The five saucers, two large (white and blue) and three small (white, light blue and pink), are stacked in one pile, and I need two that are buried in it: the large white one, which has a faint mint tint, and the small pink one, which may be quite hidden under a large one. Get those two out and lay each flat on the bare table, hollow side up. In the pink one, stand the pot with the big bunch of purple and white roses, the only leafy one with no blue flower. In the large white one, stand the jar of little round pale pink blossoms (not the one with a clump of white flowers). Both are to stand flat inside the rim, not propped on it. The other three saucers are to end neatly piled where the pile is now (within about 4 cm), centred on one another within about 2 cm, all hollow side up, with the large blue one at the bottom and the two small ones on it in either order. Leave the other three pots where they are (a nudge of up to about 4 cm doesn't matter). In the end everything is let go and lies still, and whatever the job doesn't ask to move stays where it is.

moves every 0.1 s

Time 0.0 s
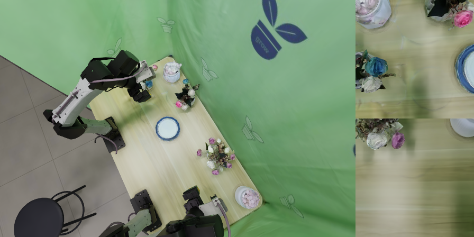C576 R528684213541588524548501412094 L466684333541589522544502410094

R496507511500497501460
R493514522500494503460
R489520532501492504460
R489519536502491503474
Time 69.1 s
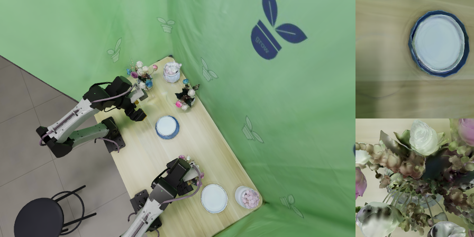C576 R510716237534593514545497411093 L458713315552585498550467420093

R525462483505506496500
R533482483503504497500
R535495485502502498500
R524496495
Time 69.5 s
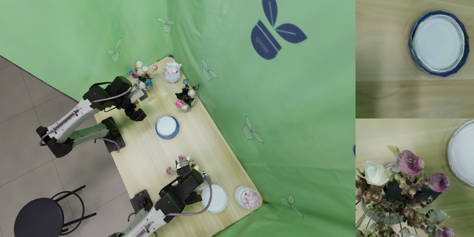C576 R521711230539591512535497407093 L458713315552585498550467420093

R524497496502498499500
R529496495503500499500
R538497491504502498500
R526497496503499499500
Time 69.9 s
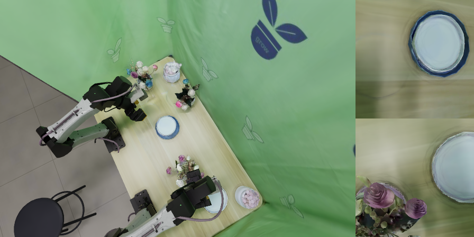C576 R531712225541591510531497405093 L458713315552585498550467420093

R525497496503499499500
R531496495504499498500
R539497492504501498500
R527497496503500499500
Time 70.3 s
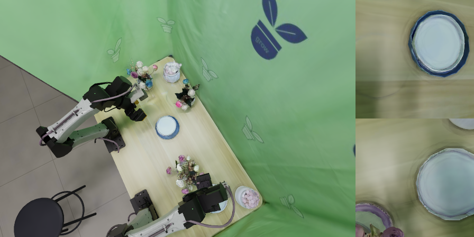C576 R541714221543590509527496404093 L458713315552585498550467420093

R527496497503499499500
R532495495504500497500
R541496491504502497500
R527498495503500499500
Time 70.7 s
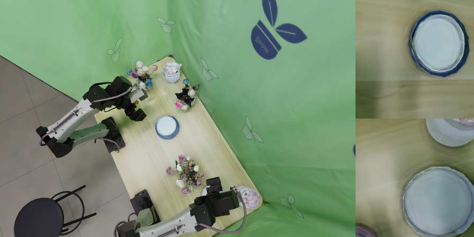C576 R552715216545589507523497403093 L458713315552585498550467420093

R528497496503500498500
R533496495504501497500
R542496491504502496500
R529498495503501498500
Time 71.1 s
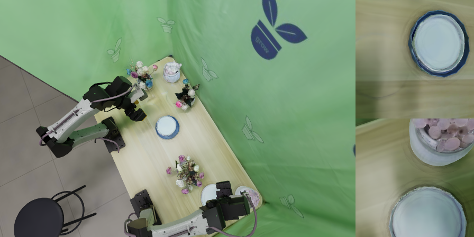C576 R562717212547588506519497402093 L458713315552585498550467420093

R528498496503500498500
R530495496504501498500
R533496494504501497500
R529498495503501498500
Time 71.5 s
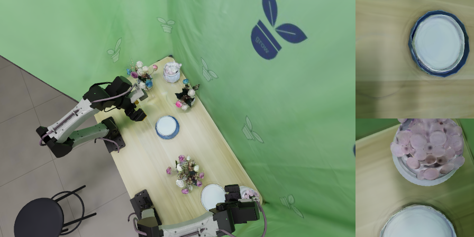C576 R571718208548587505515497401093 L458713315552585498550467420093

R521497499503500498500
R518495501503499498500
R516495500503499498500
R516495500503499498500
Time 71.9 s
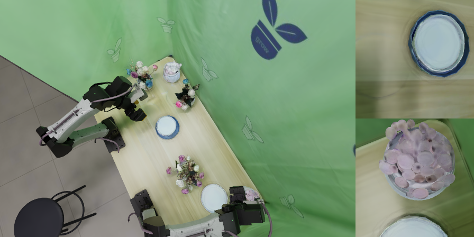C576 R576718207549587504513497401093 L458713315552585498550467420093

R515496501503499499500
R514496502504499499500
R513496502504499498500
R511496501503499499500
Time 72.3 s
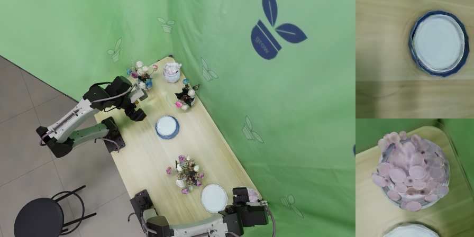C576 R579719205550587504512497401093 L458713315552585498550467420093

R511496502503499499500
R509496503503499499500
R505496503503499499500
R504496504503498499500
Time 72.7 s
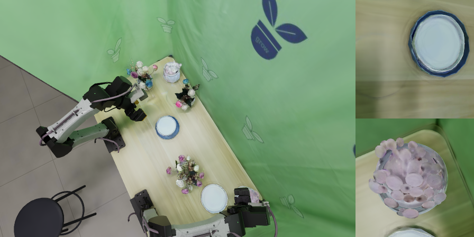C576 R580719205550587503512497401093 L458713315552585498550467420093

R504496504503498499500
R504496504503498499500
R504496504503498499500
R504496504
R503497503
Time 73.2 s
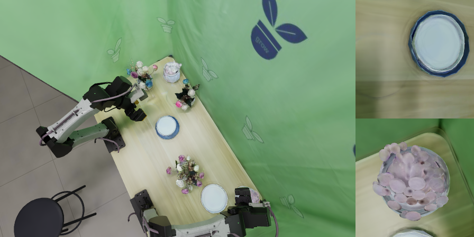C576 R581718206551586506513499401093 L458713315552585498550467420093

R501499502
hold
hold
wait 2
R500513500
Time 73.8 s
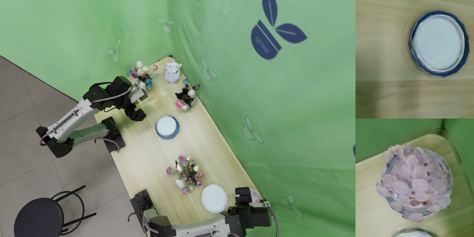C576 R582717206552585507513500401093 L458713315552585498550467420093

R500525500
R495543500499500503500
R489553500499500506500
R489544500499500506500
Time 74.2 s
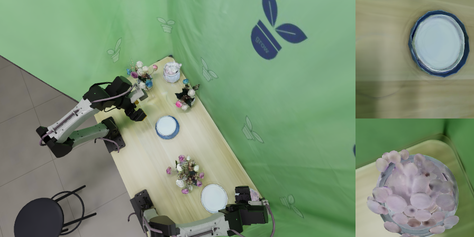C576 R584726207554584507513500401093 L458713315552585498550467420093

R494536501499500506500
R500529502499500505500
R500524502499500504500
R503518502499500504500
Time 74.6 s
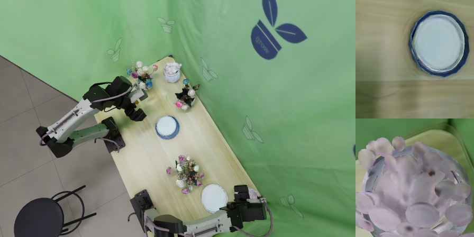C576 R585733207552585507513500401093 L458713315552585498550467420093

R506510502
R509505503
R506502503
R504501502
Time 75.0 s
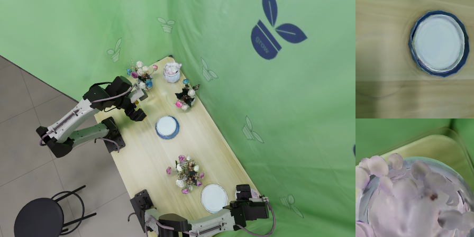C576 R588735207552585507513500401093 L458713315552585498550467420093

R504502501
R505503501
R504504502
R504504501
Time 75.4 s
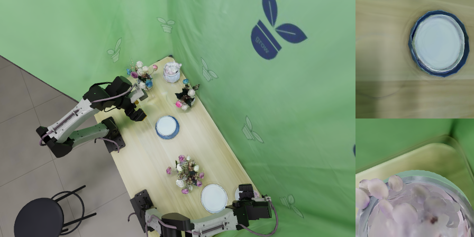C576 R591735208552585507513500401093 L458713315552585498550467420093

R501503501
R499503500
R497503500
R496503500
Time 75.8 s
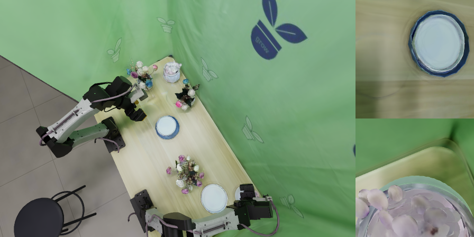C576 R592735208552585507513500401093 L458713315552585498550467420093

R496503500
R496503500
R497502500
R498501500
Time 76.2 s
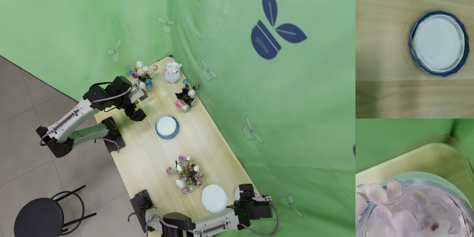C576 R591736208551586507513500401093 L458713315552585498550467420093

R499501501
hold
R500501500500500500466
R500501499500500500466
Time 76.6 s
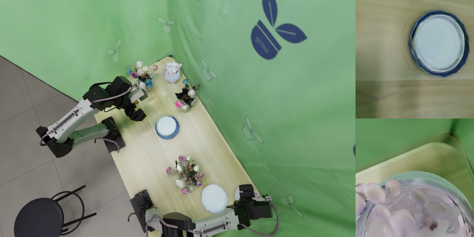C576 R591736207551586507513500401089 L458713315552585498550467420093

R500500500500500500471
R499501500500500500471
R500501500500500500471
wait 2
R499487500
R498473500
R486467499
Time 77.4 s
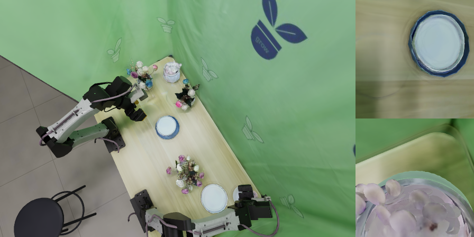C576 R589735207546589506513500401089 L458713315552585498550467420093

R480462499501500495490
R473458498501501493490
R463458497501501493490
R459461498502501492490
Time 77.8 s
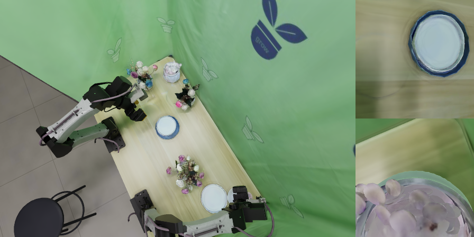C576 R580731206544589506513500401089 L458713315552585498550467420093

R456469499502500493490
R470475501502500493490
R472477502502501492490
R468478501502501492490
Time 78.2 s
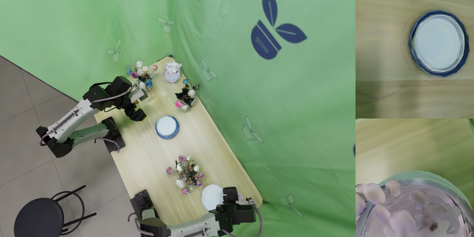C576 R568730205545589506514500401089 L458713315552585498550467420093

R458478500502501494490
R472476500501501493490
R471479500501501493490
R467486499501502494490
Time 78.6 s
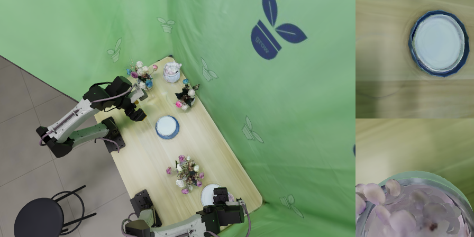C576 R557728205546589507514500401089 L458713315552585498550467420093

R467490498501502495490
R480493500501502494490
R491500501501502494490
R499505502501502495490
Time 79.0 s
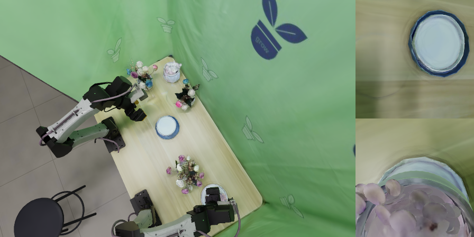C576 R551730205546588507514500401089 L458713315552585498550467420093

R502504501501501495490
R504502501501501495490
R503501501500501496490
R502503501
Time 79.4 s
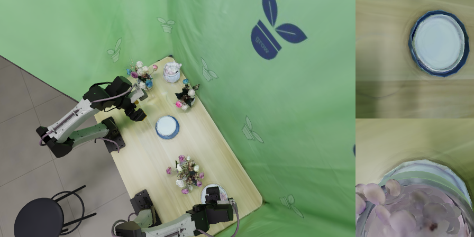C576 R552732206549587507514501401089 L458713315552585498550467420093

R503504501
R503505501
R503505501
R503505501
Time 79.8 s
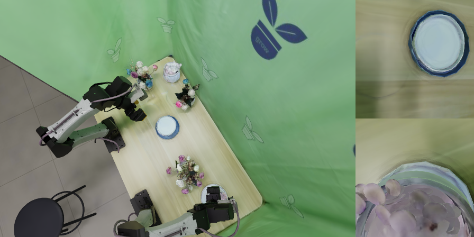C576 R553734206549587507514500401089 L458713315552585498550467420093

R502502501
hold
hold
hold
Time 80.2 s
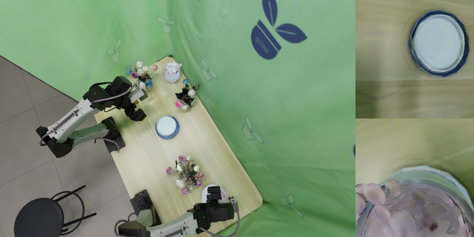C576 R554735206550586507514500401089 L458713315552585498550467420093

R498500500
R497500500
R497500500
R498500500
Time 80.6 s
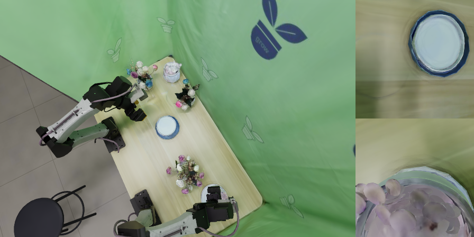C576 R554735206551586506513500401089 L458713315552585498550467420093

R498500500
R498500500
hold
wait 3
R499500500500500501514
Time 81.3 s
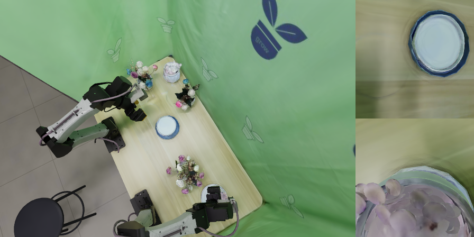C576 R554735206551586506513500401089 L458713315552585498550467420093

R499499501501500501505
R499499501501500500504
hold
R495489500
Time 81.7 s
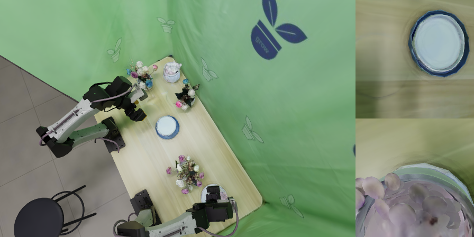C576 R553735206550586506512500401093 L458713315552585498550467420093

R490479499
R483464497
R481451497
R483441498501500495500
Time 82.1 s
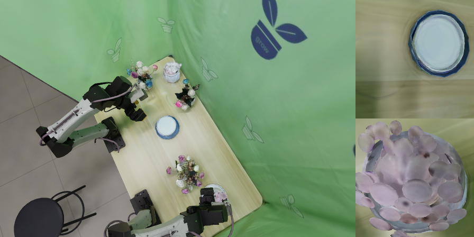C576 R543727204546589506513500401093 L458713315552585498550467420093

R486436499501500493500
R490445499501500494500
R493456499501500495500
R500472500501500496500
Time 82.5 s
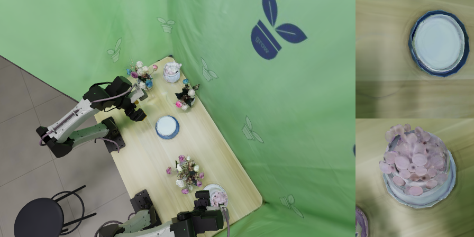C576 R537713204548588506513500401093 L458713315552585498550467420093

R504482501501500496500
R505488501501500497500
R505489501501500497500
R505489501501500497500
R505489501501500497500
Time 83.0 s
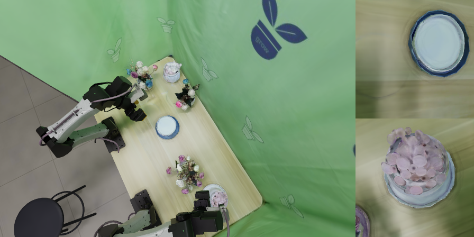C576 R537711204549587507513500401093 L458713315552585498550467420093

R504491501
R503494500
R502498500
hold
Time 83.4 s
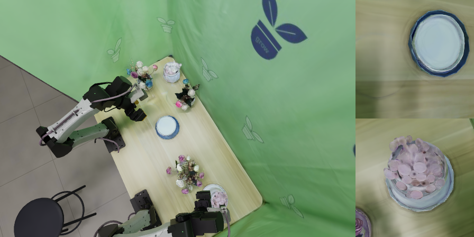C576 R538709204551586507513500401093 L458713315552585498550467420093

hold
hold
hold
hold
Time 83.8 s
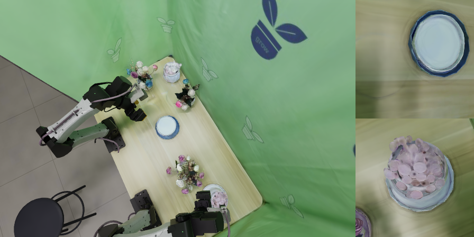C576 R538709204551586507513500401093 L458713315552585498550467420093

hold
hold
hold
hold
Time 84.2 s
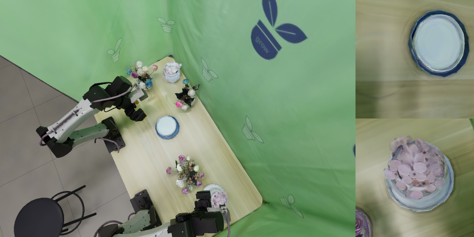C576 R538709204551586507513500401093 L458713315552585498550467420093

hold
hold
hold
hold
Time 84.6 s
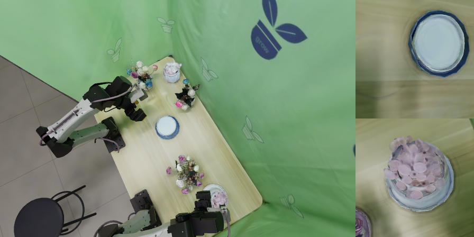C576 R538709204551586507513500401093 L458713315552585498550467420093

done
